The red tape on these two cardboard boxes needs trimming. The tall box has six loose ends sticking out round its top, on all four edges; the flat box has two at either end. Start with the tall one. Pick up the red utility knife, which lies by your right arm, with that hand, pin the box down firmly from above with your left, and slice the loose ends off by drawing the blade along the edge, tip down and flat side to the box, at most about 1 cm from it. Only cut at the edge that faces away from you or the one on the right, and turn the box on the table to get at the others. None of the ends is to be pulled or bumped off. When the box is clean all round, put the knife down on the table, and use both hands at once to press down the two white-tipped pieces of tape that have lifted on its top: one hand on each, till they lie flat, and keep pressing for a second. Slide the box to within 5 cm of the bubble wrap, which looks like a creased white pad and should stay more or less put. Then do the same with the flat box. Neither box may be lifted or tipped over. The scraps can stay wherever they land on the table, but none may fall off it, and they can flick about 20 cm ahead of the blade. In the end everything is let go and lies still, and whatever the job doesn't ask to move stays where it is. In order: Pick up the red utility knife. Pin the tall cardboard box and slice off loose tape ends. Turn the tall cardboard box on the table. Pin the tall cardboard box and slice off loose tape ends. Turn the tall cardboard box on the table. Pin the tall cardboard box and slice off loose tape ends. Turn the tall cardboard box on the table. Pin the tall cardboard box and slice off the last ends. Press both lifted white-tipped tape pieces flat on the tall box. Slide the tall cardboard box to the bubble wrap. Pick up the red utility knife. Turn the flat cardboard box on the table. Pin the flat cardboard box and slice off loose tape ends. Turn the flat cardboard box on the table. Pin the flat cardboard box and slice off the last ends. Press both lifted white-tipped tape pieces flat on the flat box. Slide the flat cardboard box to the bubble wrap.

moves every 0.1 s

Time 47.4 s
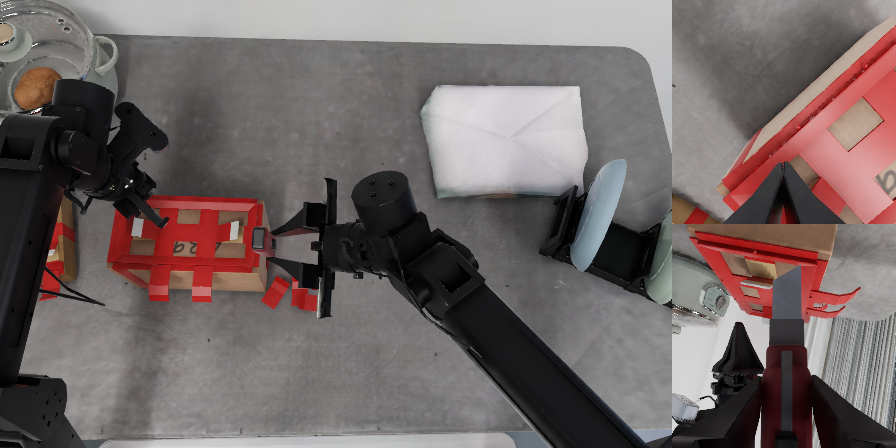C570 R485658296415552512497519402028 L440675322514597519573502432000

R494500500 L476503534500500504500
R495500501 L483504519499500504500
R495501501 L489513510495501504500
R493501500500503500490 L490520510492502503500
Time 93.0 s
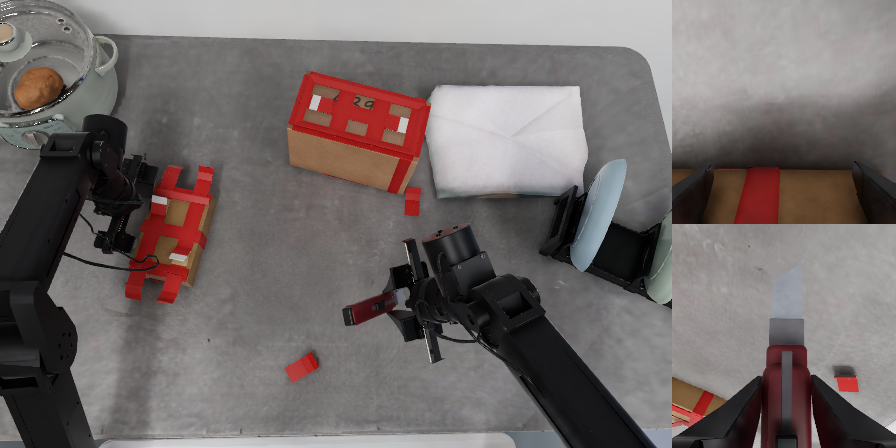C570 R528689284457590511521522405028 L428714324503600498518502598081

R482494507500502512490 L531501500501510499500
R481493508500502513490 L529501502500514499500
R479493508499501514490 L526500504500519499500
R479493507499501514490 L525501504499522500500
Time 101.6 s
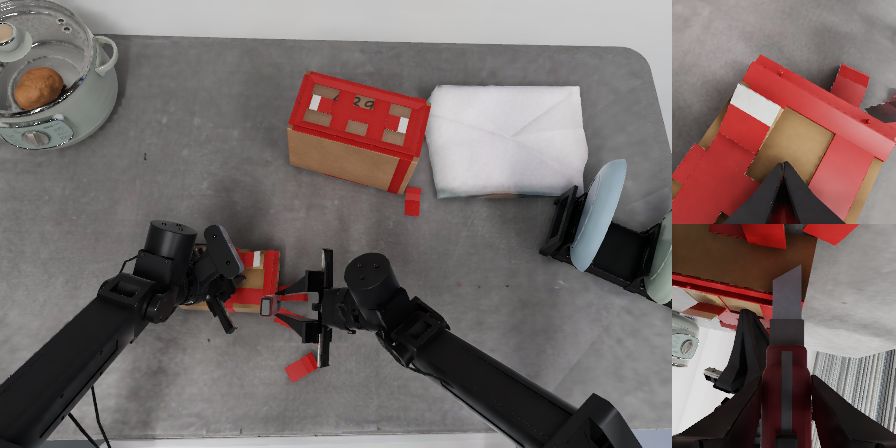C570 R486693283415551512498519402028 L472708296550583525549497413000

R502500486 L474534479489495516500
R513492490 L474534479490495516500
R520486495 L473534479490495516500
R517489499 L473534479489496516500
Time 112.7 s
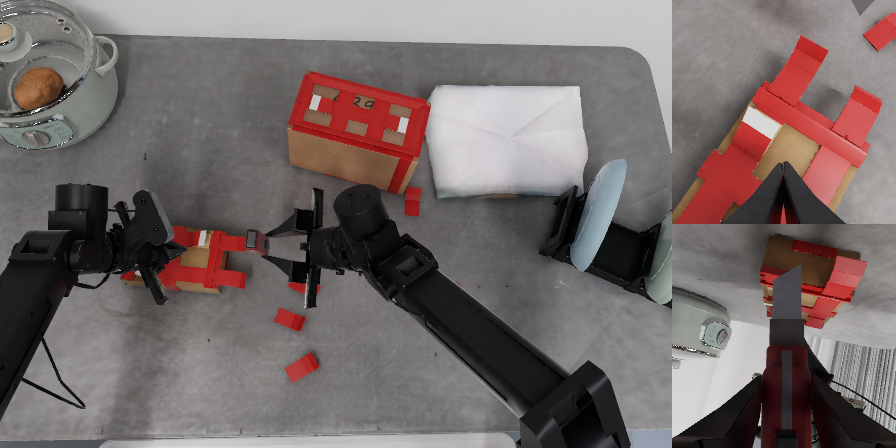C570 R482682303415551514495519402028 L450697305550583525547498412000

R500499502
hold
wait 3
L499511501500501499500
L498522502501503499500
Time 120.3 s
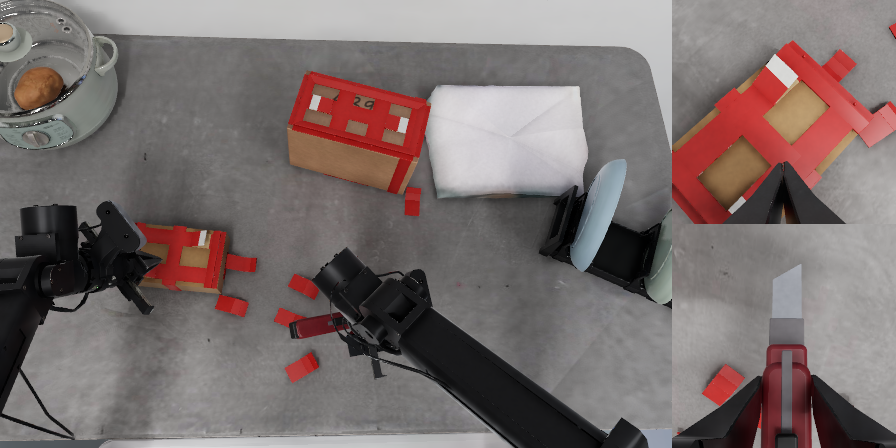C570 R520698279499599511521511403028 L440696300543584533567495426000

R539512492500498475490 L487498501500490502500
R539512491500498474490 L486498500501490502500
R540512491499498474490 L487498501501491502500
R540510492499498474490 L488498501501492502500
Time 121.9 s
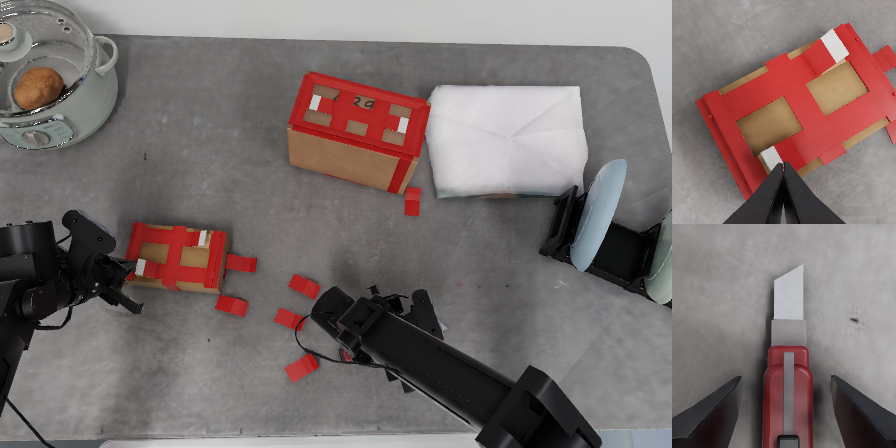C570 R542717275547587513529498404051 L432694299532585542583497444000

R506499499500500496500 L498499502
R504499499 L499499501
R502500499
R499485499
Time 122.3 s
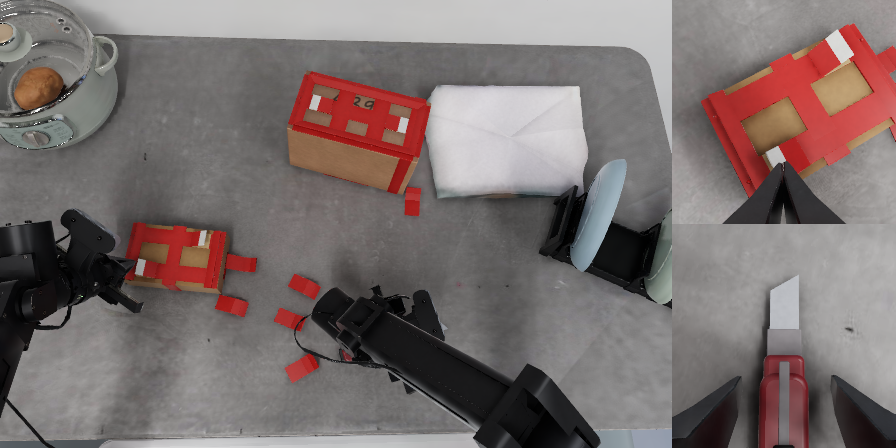C570 R543716274550586512529497404051 L431694299531585543583498445000

R497470499
R497468500
R490471502500499503460
R482472506500499506460
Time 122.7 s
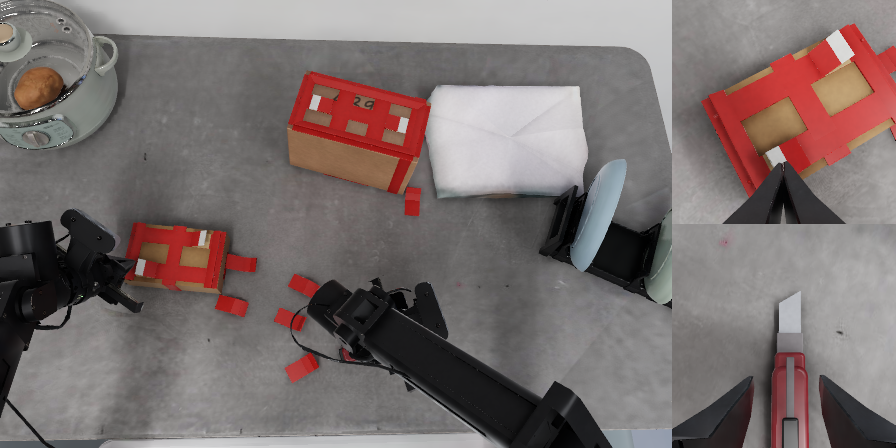C570 R540705276548587513529499404028 L431694299530585543583498445000

R485482504500499505462
R480492505500499507481
R471497510500499511500
R464497514501498514500
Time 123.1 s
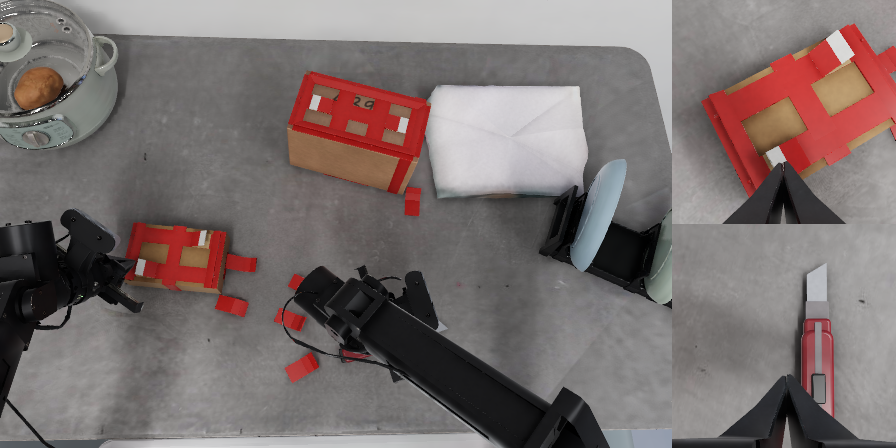C570 R532701279539591515529504404000 L431694299530585543583498445000

R462498515502498514500
R461498515502498514500
R460498516502498514500
R460497516502497514500
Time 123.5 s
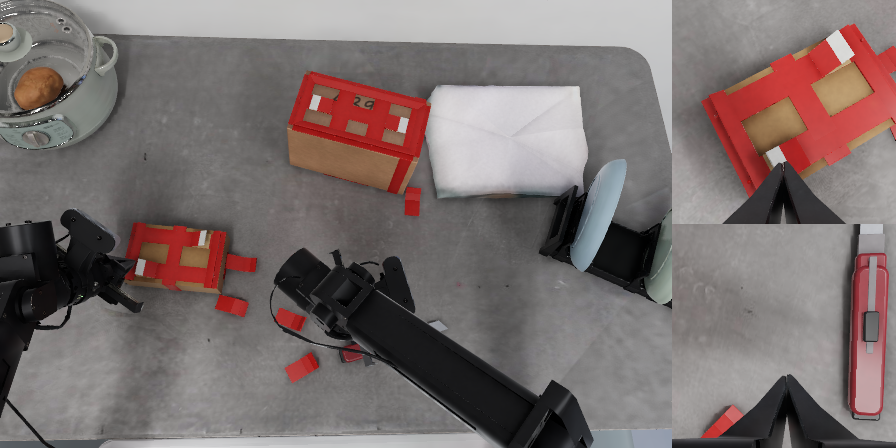C570 R519700285523596518529511405000 L431694299530585543583498445000

R460497516502497514500
R460497516502497515500
R460497516502498515500
R459496517502498515500
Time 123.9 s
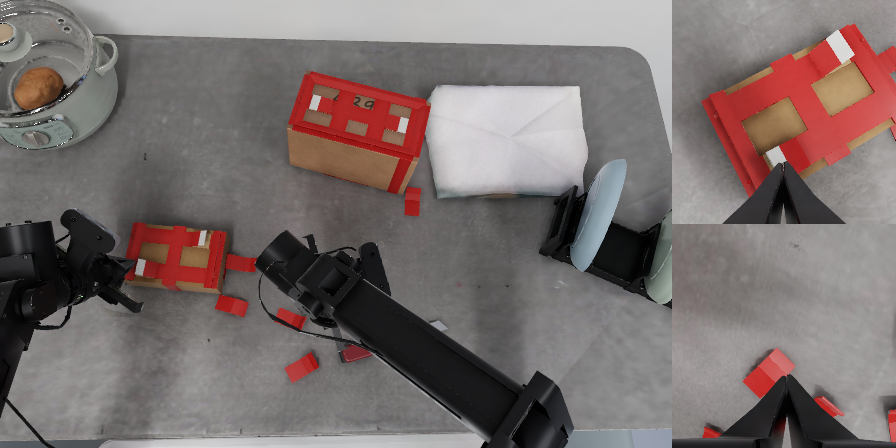C570 R505699291506598520528518406000 L431694299530585543583498445000

R459496517502497514500
R459496516502497515500
R459496516502497515500
R459495517503497515500
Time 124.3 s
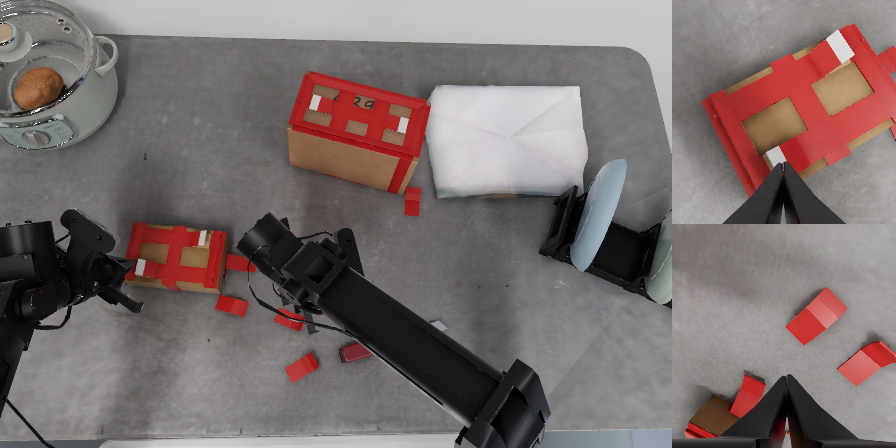C570 R491698296490597522526524407000 L431694299530585543583498445000

R459495517503497515500
R458495517503498515500
R458495517503498515500
R458494517503498515500
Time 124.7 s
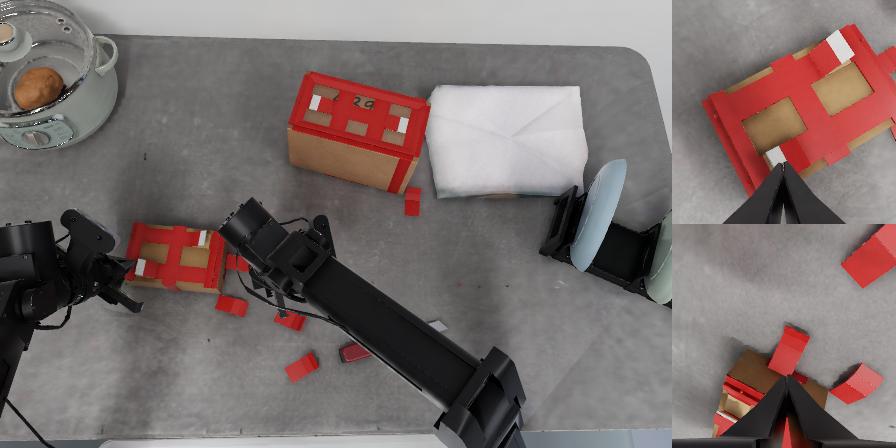C570 R478697302474593525523531408000 L431694299530585543583498445000

R458494517503497516500
R460494515502497515500
R471495510502498511500
R476495509502499509500
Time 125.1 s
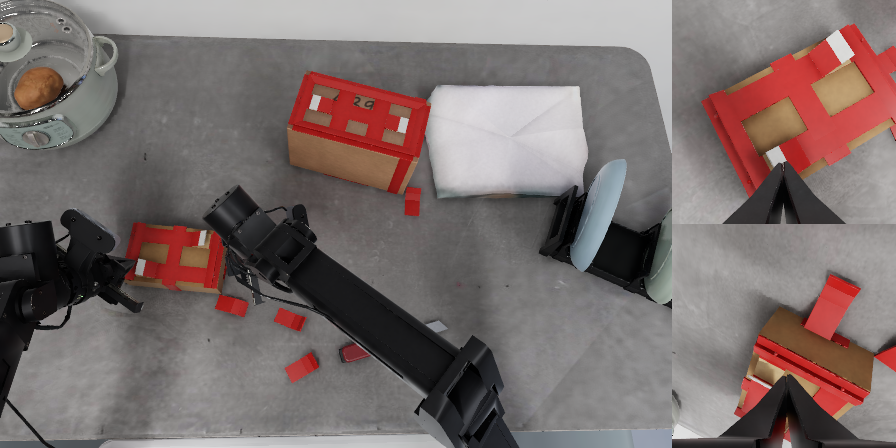C570 R467696307461588526520535409000 L431694299530585543583498445000

R476495509502499509500
R477496508502498509500
R480497506501498507500
R482496506501498506500
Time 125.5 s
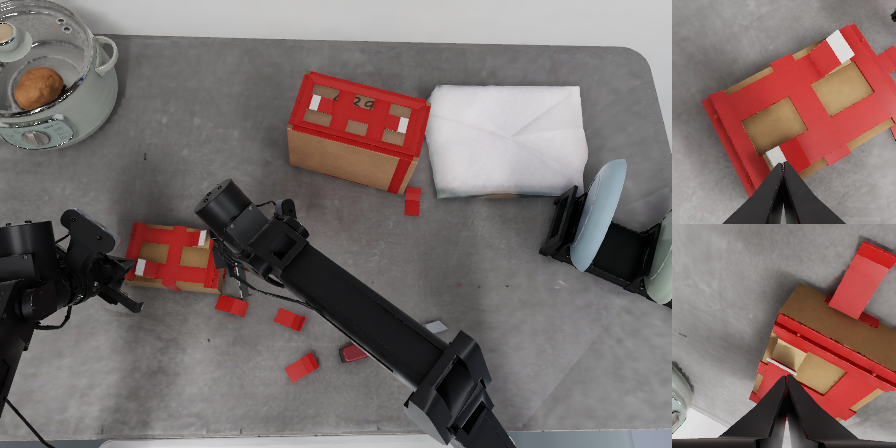C570 R461695310455585526518538409000 L431694299530585543583498445000

R484497504501498506500
R486497503501499506500
R486497504501499505500
R485496504502499505500
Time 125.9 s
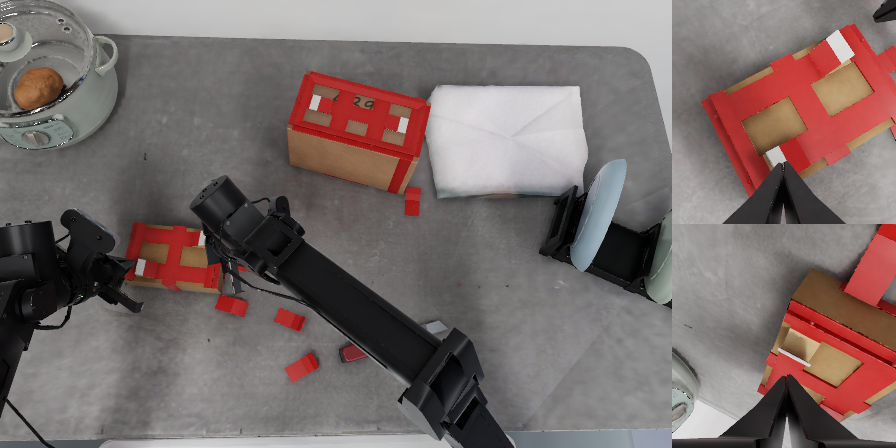C570 R458695311452583527516539409000 L431694299530585543583498445000

R486497503501498505500
R489497502501498504500
R492498501501499504500
R494498501501499503500
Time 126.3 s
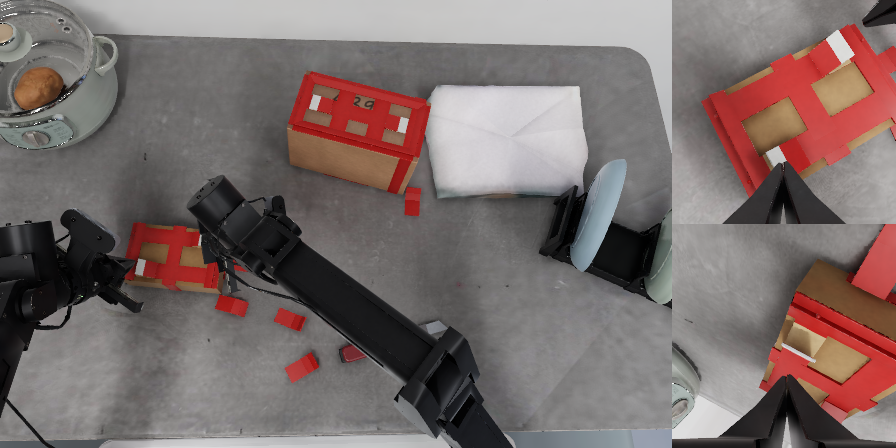C570 R456696311450583527516539409000 L431694299530585543583498445000

R494497501501499503500
R494495501501499503500
R494495501501499503500
R495496501
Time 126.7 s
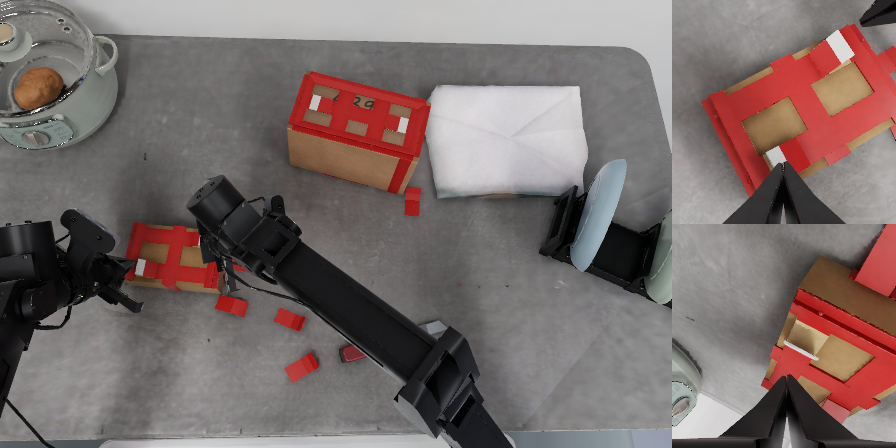C570 R456695312449582527516540410000 L431694299530585543583498445000

R497498501
R498500500
hold
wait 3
R498511501 L500511502
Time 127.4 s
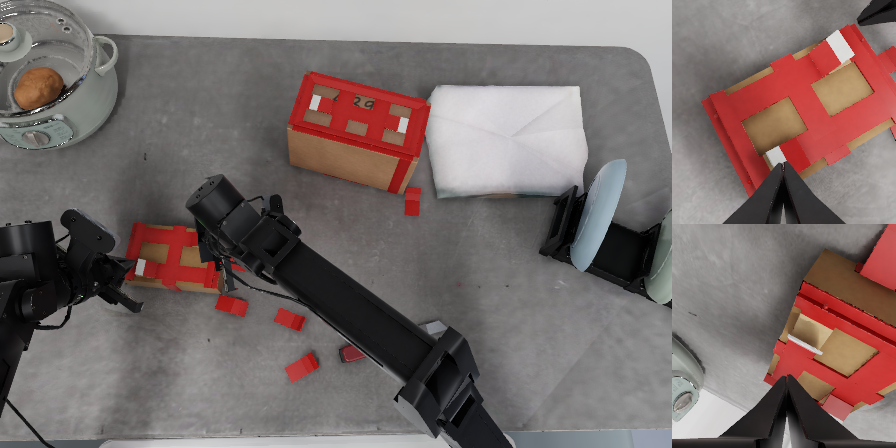C570 R455695312448581527515541410000 L431694299530585543583498445000

R496520501 L500522503
R497524501 L500526502
R498521500 L500522502
R500517500500499500500 L500518502
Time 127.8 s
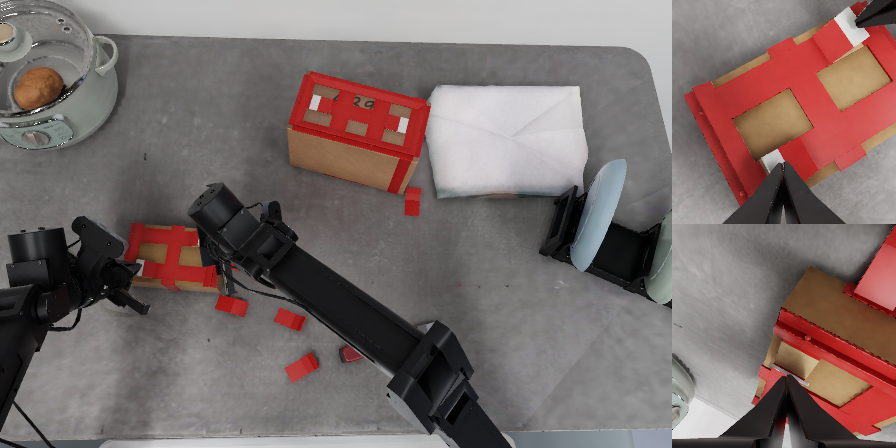C570 R454702312448581527516540410000 L431703300530585543583498445000

R501518499 L500517501
R506522495497500496500 L498516495496500502500
R508522493496500494500 L497513491494499502500
R510522492495500493500 L497513489493499503500
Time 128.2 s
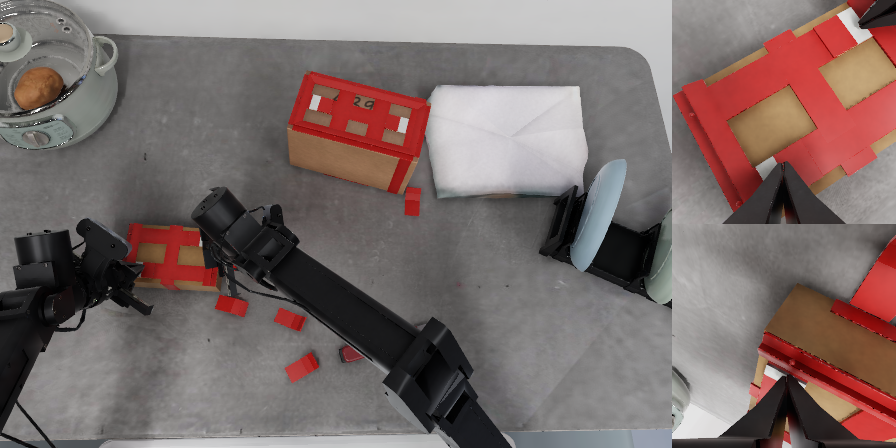C570 R454706312448581527516540410000 L431706300530585543583498445000

R511525490494500492500 L496514488493499503500
R512527489494500492500 L495515487492499503500
R514529489494500491500 L495516486492499504500
R515531488493500490500 L495517485491498504500
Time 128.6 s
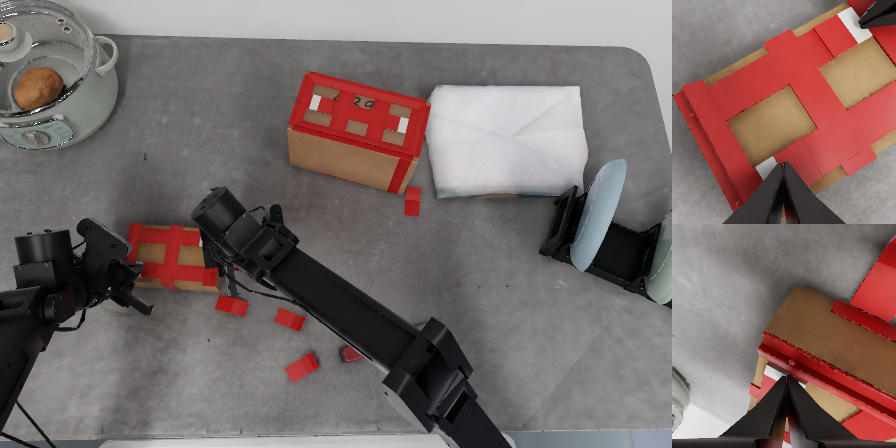C570 R454706312449581527516540410000 L431706300530585543583498445000

R516534487492500490500 L494518483491498504500
R517536486492500489500 L493519482490498504500
R519538485491500488500 L493520481489498505500
R519538485491500488500 L493520481489498505500
R518537485492500488500 L493520481489498505500
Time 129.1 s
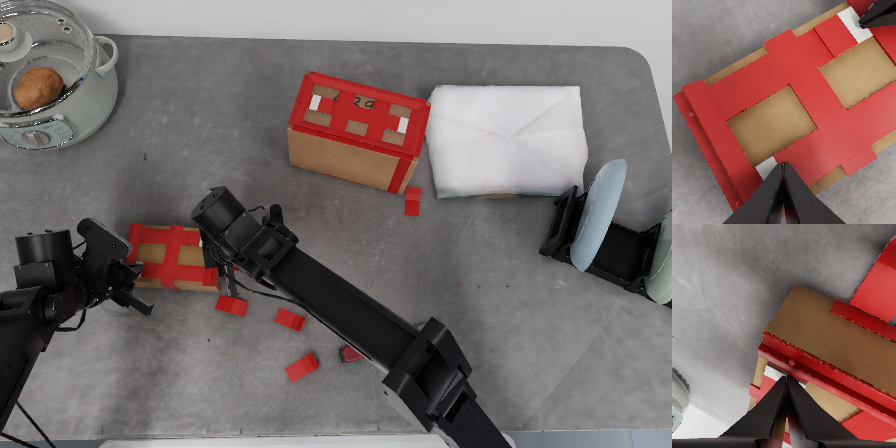C570 R454706312449582527516540410000 L431706300530585543583499445000

R518537485492500489500 L493520481489498505500
R518537485492500489500 L493520481489498505500
R518536486492500489500 L493520481489498504500
R518537486492500488500 L493520481489498504500
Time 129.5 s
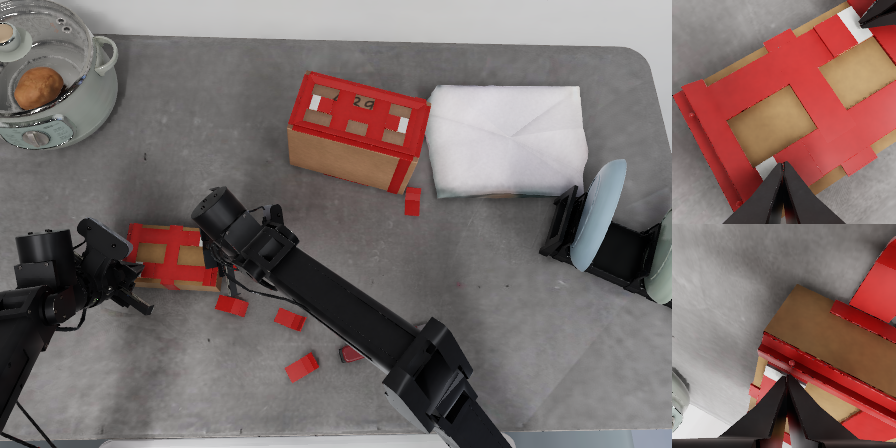C570 R454706312449581527516540410000 L431706300530585543583499445000

R518537485491500488500 L493520481489498504500
R518537485492500488500 L493520481490498504500
R518537486492500489500 L494520481490498504500
R518537486492500489500 L494520481489498504500
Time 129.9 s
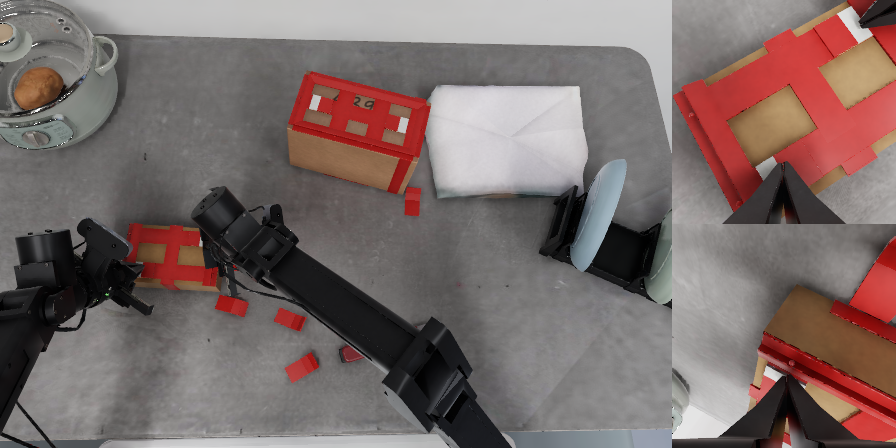C570 R455706312449582527516540410000 L431706300530585543583499445000

R518536486492500489500 L493520481489498504500
R518536486492500489500 L493520481489498504500
R518536486492500489500 L493520481489498504500
R518536486492500489500 L494520481489498504500
R518536486492500489500 L494519481490498504500
R518536486492500489500 L493519481490498504500
R518537486492500489500 L493520481489498504500
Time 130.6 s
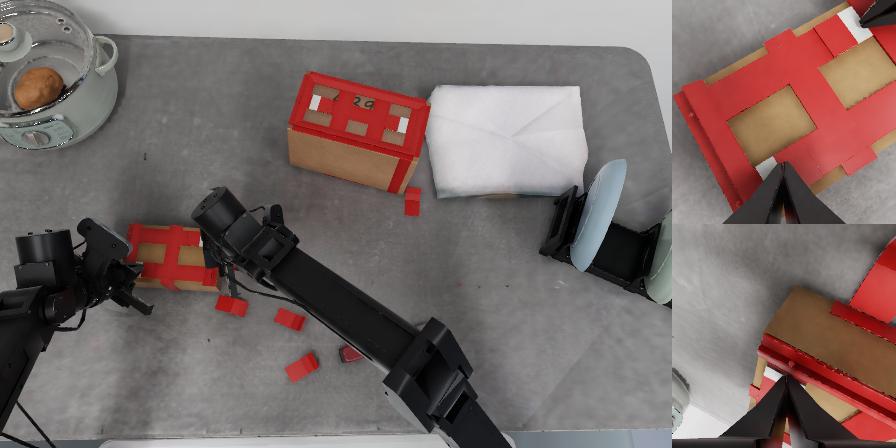C570 R455706312449581527516540410000 L431706300530585543583499445000

R517537485492500489500 L494520481489498504500
R517536486492500489500 L494520481489498504500
R512522490494500492500 L493520481489498504500
R508509493497499496500 L493520481489498504500
R504497496500499500500 L493520481490498504500
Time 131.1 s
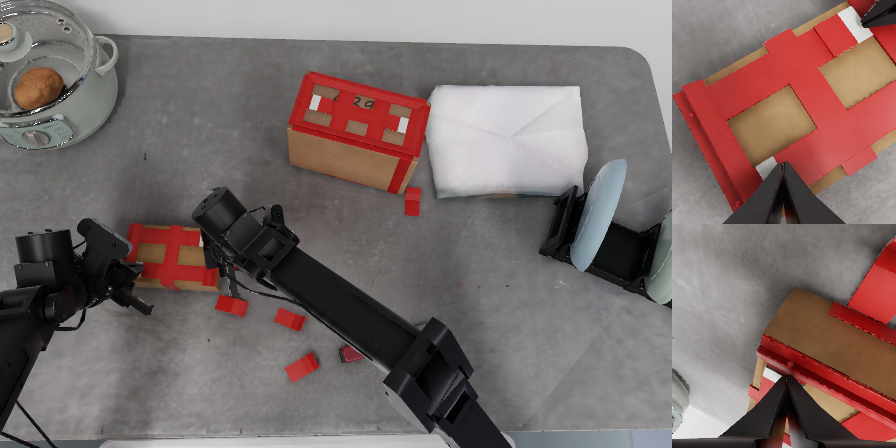C570 R455706312449581527516540410000 L431706300530585543583499445000

R501495497 L493520481490498504500
R498495499500499500500 L494520481489498504500
R494493502501499501500 L494520481489498504500
R491496503 L493520481489498504500
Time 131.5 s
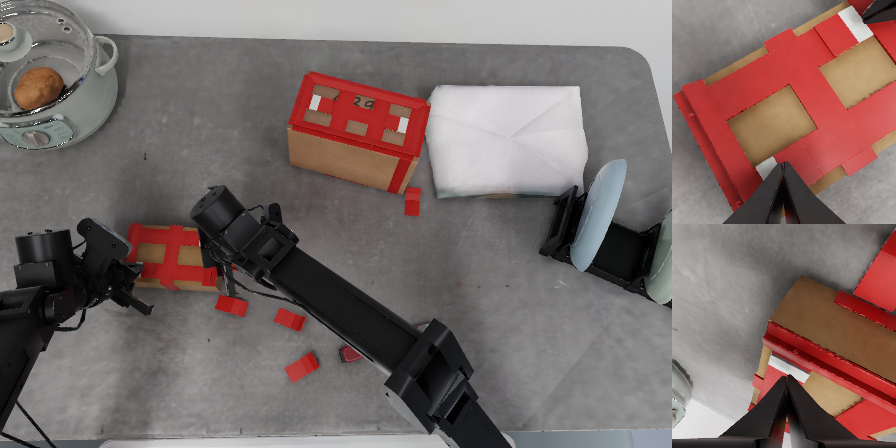C570 R453704312447581527516541410000 L431706300530585543583499445000

R491499501 L493520481489498504500
R496505499 L494520481490498504500
R499509499 L494519481490498504500
R505516498498501496500 L493520481489498504500
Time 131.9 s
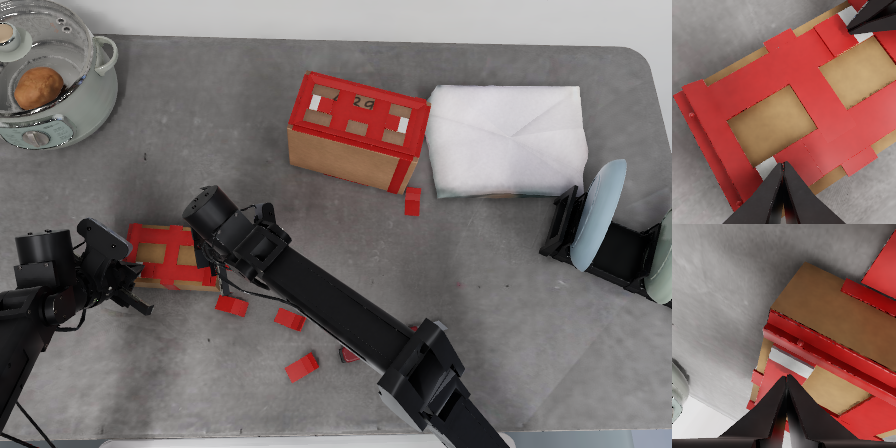C570 R451705312447581527517540410000 L431706300530585543583499445000

R509519496496501495500 L493520481489498504500
R511520494496501494500 L493520481489498505500
R513524493495501492500 L494520481489498505500
R514526492495501492500 L493520481489498505500
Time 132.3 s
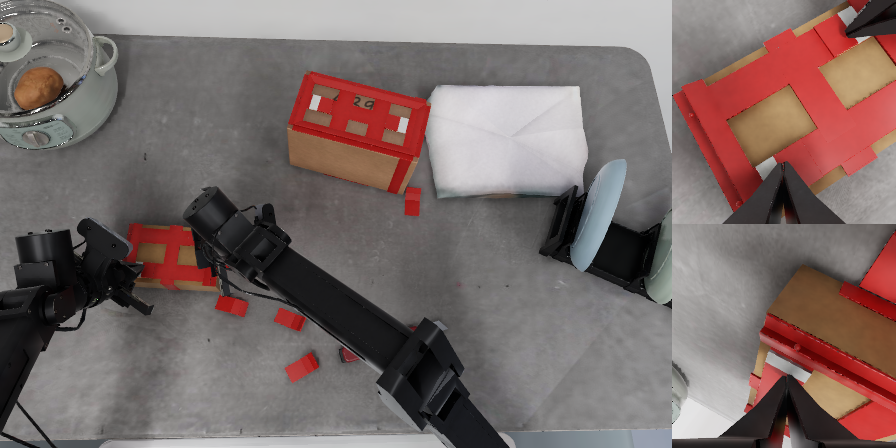C570 R451705312447581527517540410000 L431706300530585543583499445000

R515528492494501491500 L493520481489498504500
R516530491493501490500 L493520481489498504500
R518532490493501489500 L493520481490498504500
R519534489493501489500 L493520481490498504500
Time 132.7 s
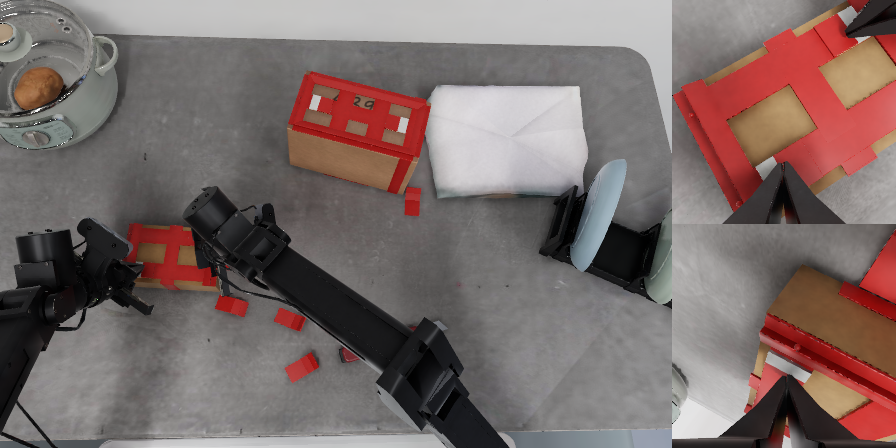C570 R451705312447581526517540410000 L431706300530585543583499445000

R520536488492501488500 L494520481490498504500
R520536488492502488500 L494520481489498504500
R520536488492502488500 L493520481489498504500
R520536488492501488500 L493520481489498504500
R520536488492501488500 L494520481489498504500
R520536488492501488500 L494519481489498504500
R520536488492501488500 L493519481490498504500
R520536488492501488500 L493520481490498504500
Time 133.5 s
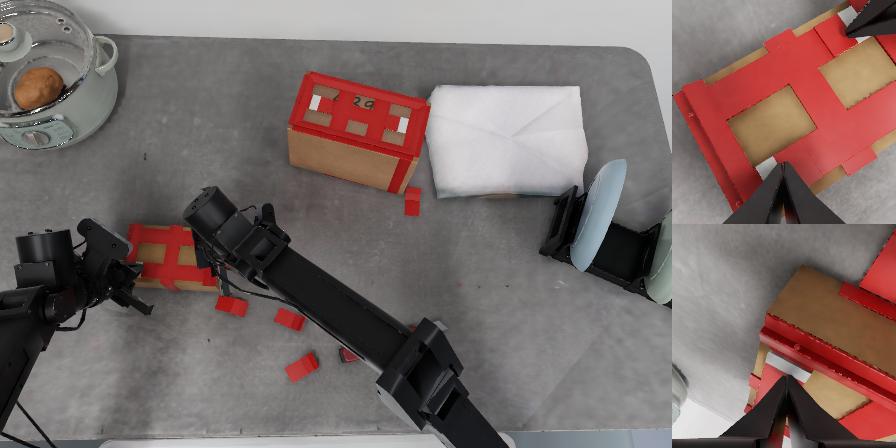C570 R451705312448581526517540410000 L431706300530585543583499445000

R520536488492501488500 L493520481489498504500
R520535488492501489500 L494520481489498504500
R520536488492501489500 L494520481489498504500
R519536488492501488500 L493520481489498504500
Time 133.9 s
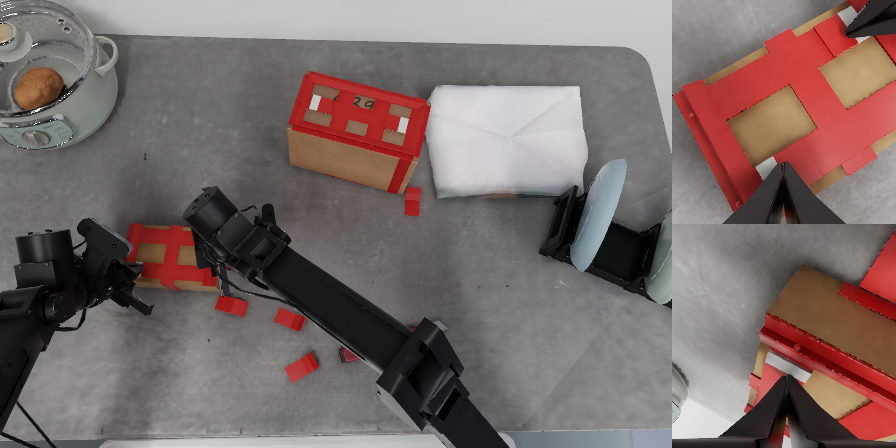C570 R451705312447581526517540410000 L431706300530585543583499445000

R519536488492501488500 L493520481489498504500
R520536488492501488500 L493520481490498504500
R520535488492501489500 L494520481490498504500
R520536488492501489500 L494520481489498504500
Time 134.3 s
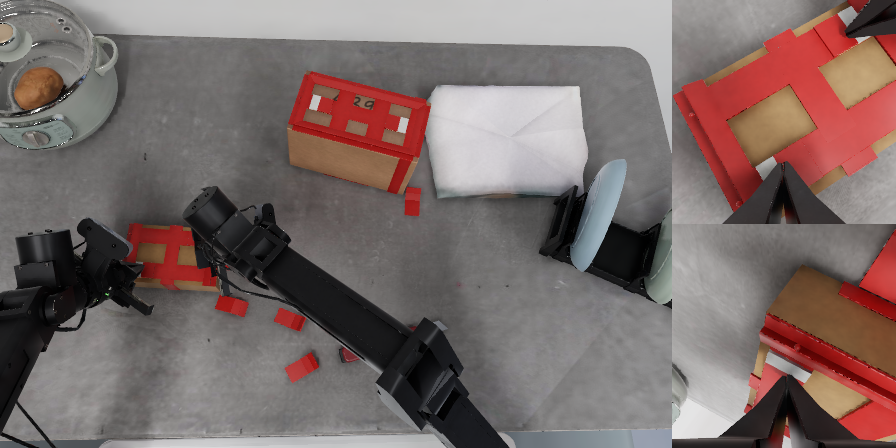C570 R451705312447581526517540410000 L431706300530585543583499445000

R519536488492501488500 L493520481489498504500
R519535488492501488500 L493520481489498504500
R520535488492501489500 L494520481489498504500
R520536488493501489500 L494519481490498504500
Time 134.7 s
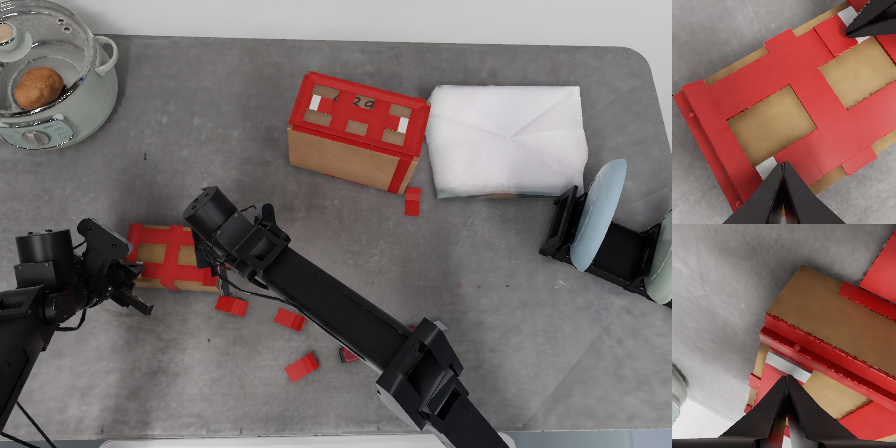C570 R451705312447581526517540410000 L431706300530585543583499445000

R519536488492501488500 L493519481490498504500
R519536488492501488500 L493520481489498504500
R520536488492501488500 L493520481489498504500
R520535488492501489500 L494520481489498504500
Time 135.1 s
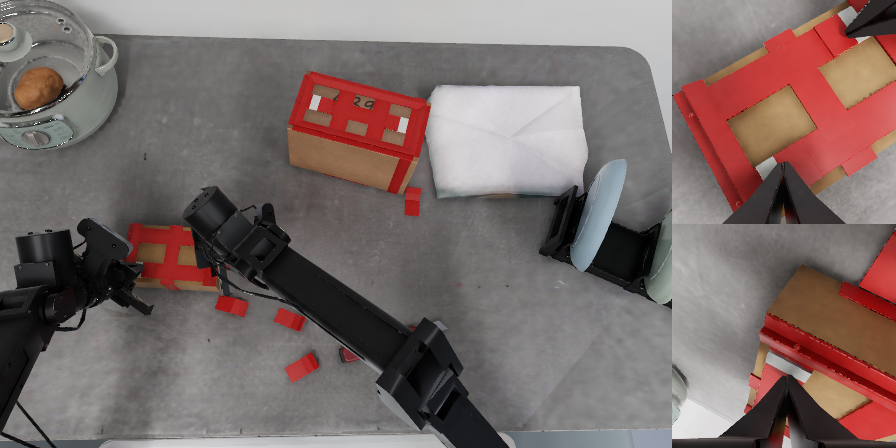C570 R451705312448581526517540410000 L431706300530585543583499445000

R520536488492501489500 L494520481489498504500
R509517494496501494500 L496508490495499502500
R499498499500500500500 L499497500500500500500
R510490496500501499540 L499486499499503500540
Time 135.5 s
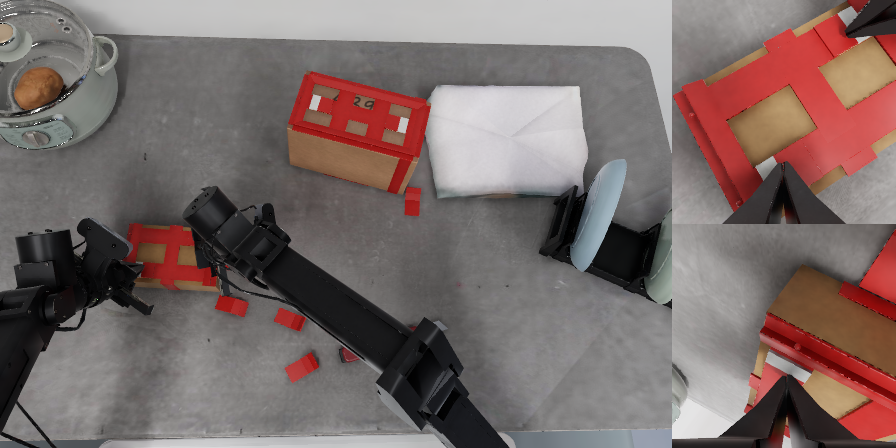C570 R452705311448581526517540410005 L431705299530586542583498445005

R520482492499503499540 L497475499498505501540
R530482490499505499540 L495479503498512503540
R533485492500506499540 L494492503497518504539
R535488493501507500540 L493502501496522505526
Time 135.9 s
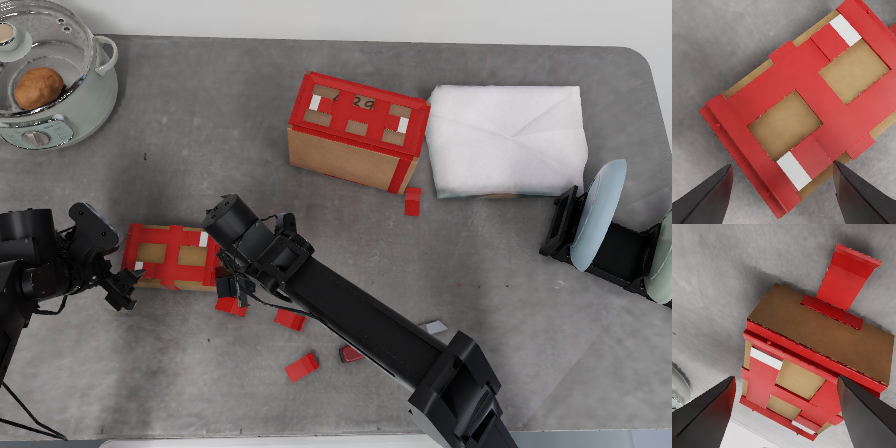C570 R462700306450582527513538408067 L428699301531588535574501433063

R535490493501507500529 L493502501496523504511
R533489493502507501512 L494501503497524504500
R532489494502506501500 L494502502496523504500
R532489494502506500500 L494502502496523504500
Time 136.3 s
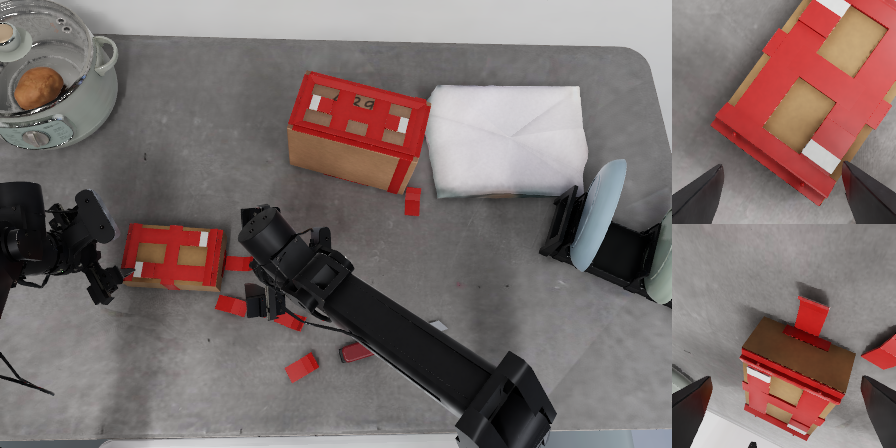C570 R475697303452582531507538408087 L424699305533591524553503415068

R532489494501506500500 L492501501496523504500
R532490493501506500500 L491502500496523505500
R531490493501506500500 L491502500496523505500
R530491493501506500500 L491503500495523505500
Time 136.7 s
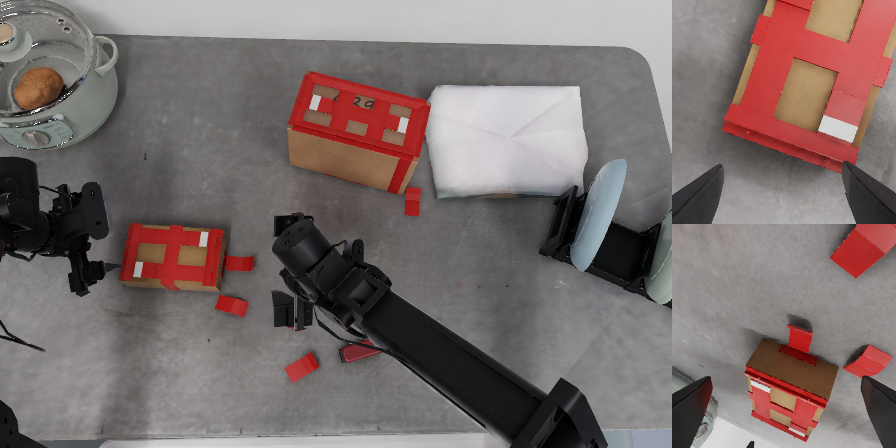C570 R486694299454582534501538408087 L420699307532594512527504404068

R530491493501506500500 L491502500495522505500
R530491493501506500500 L491503499495522505500
R530491493501506500500 L492503499495522505500
R529492493501506500500 L495515497495517503500
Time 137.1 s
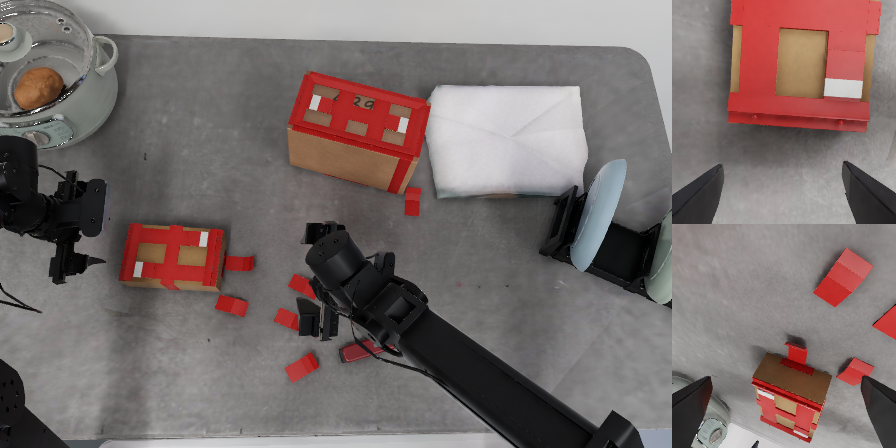C570 R497692296456582537495539408087 L416700309527596502501502400068

R528493493501505500500 L498526496495511501500
R526493493501505499500 L502536495496506500500
R524493494501505499500 L503540496498503500500
R519495495501504499500 L503532497
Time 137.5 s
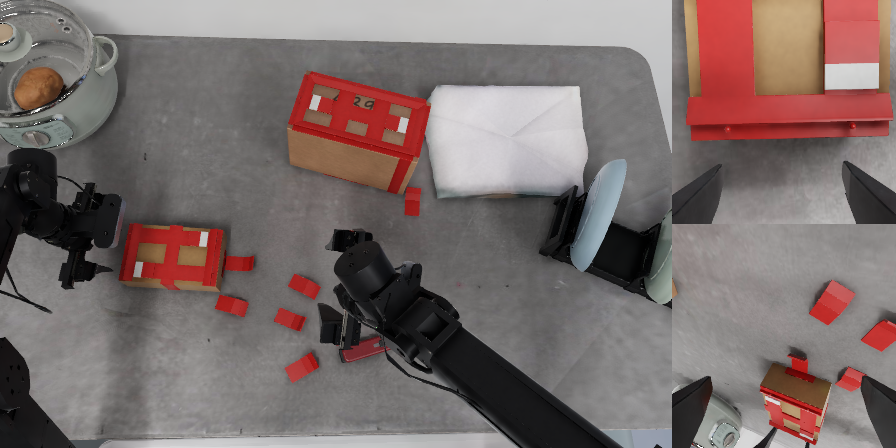C570 R505689294458582540490539409087 L416712309526597498494499400068

R521496495500504499500 L510517497
R524495493500504500500 L518506496
R526494492500504500500 L528502494
R525494492500504500500 L531500493
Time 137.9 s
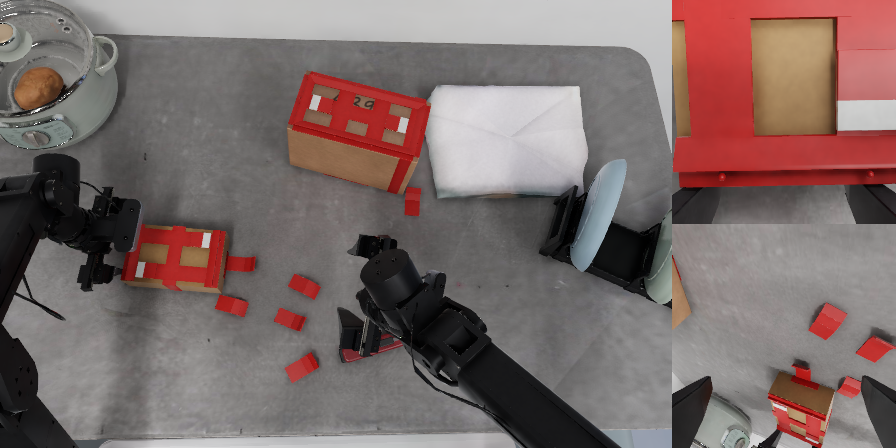C570 R514688292460581542485540409087 L423715309525597498493500400068

R522495492500504500500 L537500492498499498500
R520495493500503499500 L541501492497499498500
R516496494500503499500 L534501493497499498500
R516497494 L534501493498499498500
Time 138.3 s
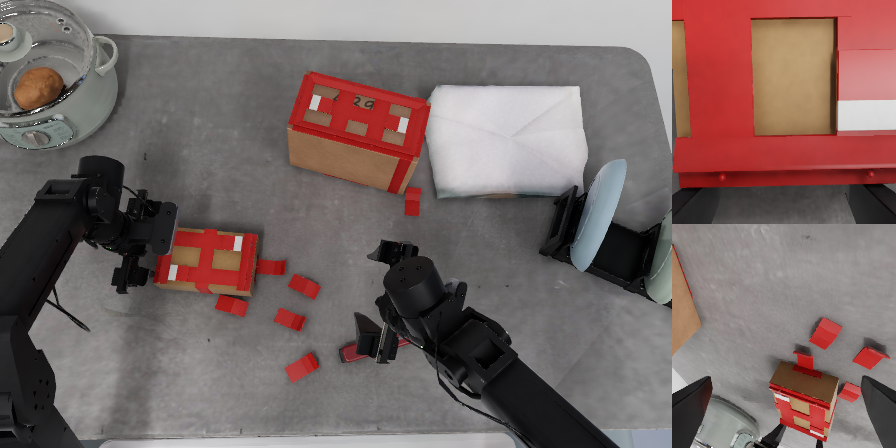C570 R520686290462581544482540410087 L436715308524597498493500400068

R517497494500503500500 L537500492498499498500
R515496495 L534500493498499498500
R514496495500502500500 L534500491498497498500
R516497494 L536501490498495498500
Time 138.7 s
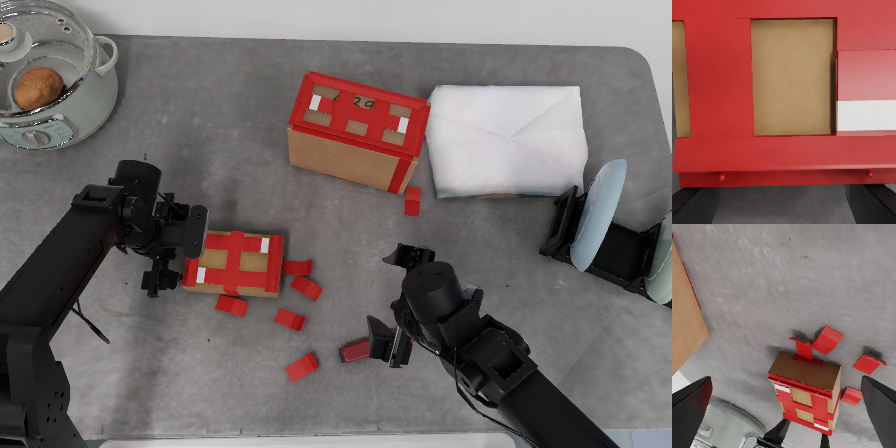C570 R525685289463581545478539411087 L448715307524597499495500400068

R514497494500502499500 L533500491498496498500
R514497494 L534500492498495498500
R516497494500502499500 L536500491498494498500
R515497495 L533500492498495499500
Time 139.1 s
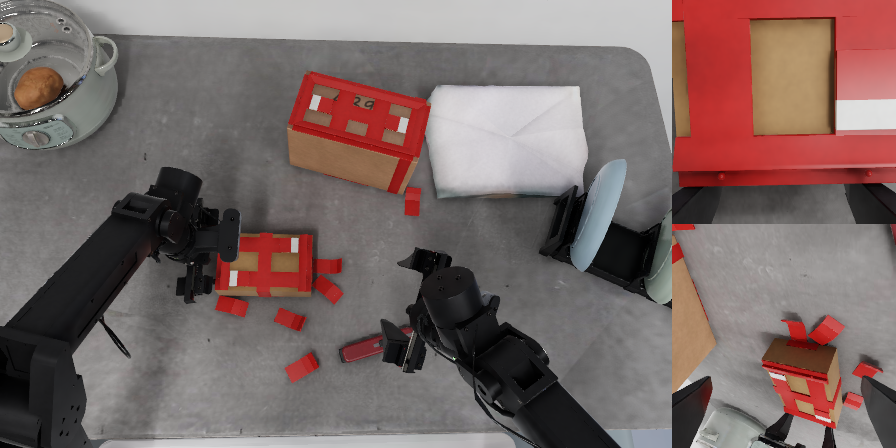C570 R530684287465581546476539411087 L461715305525597500500500400068

R512497494500502500500 L533500493498495499500
R513497494 L535501494498494499500
R512497495 L532501495498495499500
R511497495500501499500 L534502496498495499500
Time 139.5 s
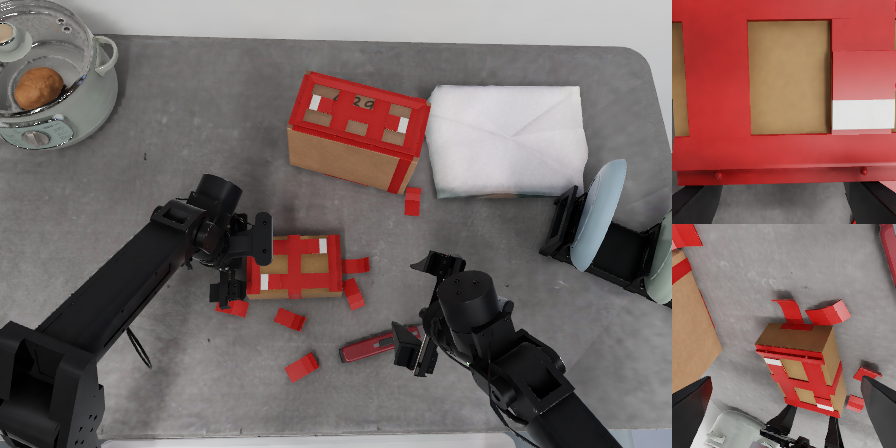C570 R534683286465581547474539412087 L473714303525597500505499400069

R512497494500502499500 L535502497498495499500
R511498495 L532502497498495499500
R512498495 L533502497498495499500
R513498494501501500500 L535502498499494499500
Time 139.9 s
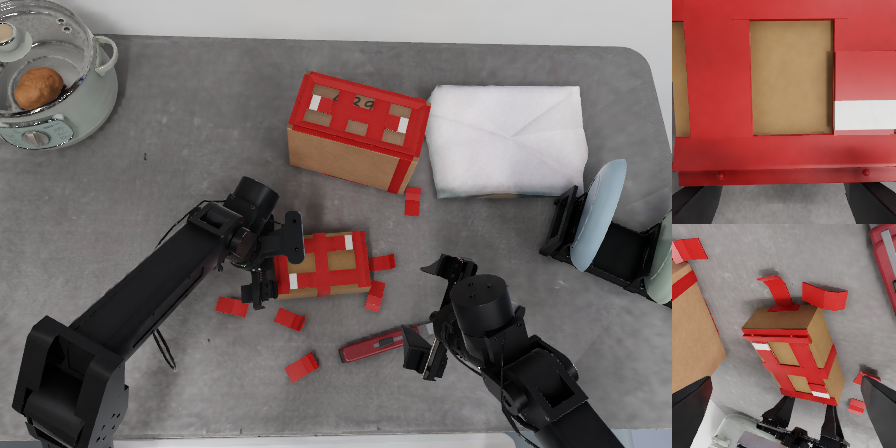C570 R538682285466581547472539412087 L485715303525597502511499401069

R511497494 L532502497499496499500
R510497495500501499500 L533502498498496499500
R511497495500502499500 L535502500498494500500
R511497495 L531502499498495500500
